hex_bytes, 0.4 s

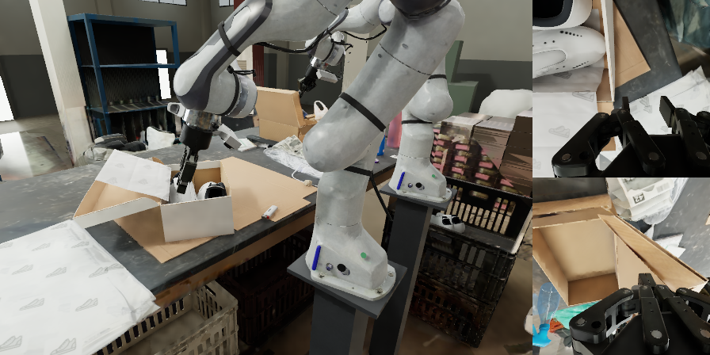R 177 246 1673, -43 87 24, -74 -19 -64, 2. L -218 342 745, -33 94 -8, 24 0 -97, 42. Camera 540, 0 39 92, 100 -1 0

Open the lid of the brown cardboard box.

80683C80D7FD81B807FAE8007F97FD800800800877
